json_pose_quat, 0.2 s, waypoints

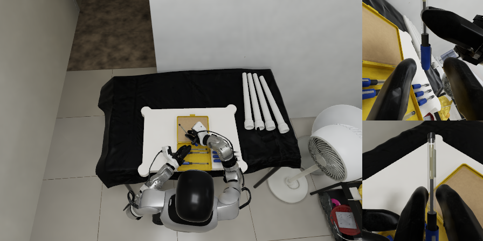R 335 29 195, 43 77 -48, 85 -52 -7, 7. L 277 29 169, 84 -55 -1, -31 -49 82, 28. Camera -119 39 1155, 48 3 -88, 10 -100 2
{"right": {"position": [0.335, 0.029, 0.195], "rotation": [0.277, -0.759, -0.405, -0.428], "gripper": 0.007}, "left": {"position": [0.277, 0.029, 0.169], "rotation": [0.489, 0.699, 0.132, 0.505], "gripper": 0.028}}

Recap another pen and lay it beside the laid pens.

{"right": {"rotation": [0.274, -0.760, -0.405, -0.428], "gripper": 0.000}, "left": {"position": [0.298, 0.011, 0.163], "rotation": [0.491, 0.698, 0.134, 0.504], "gripper": 0.029}}
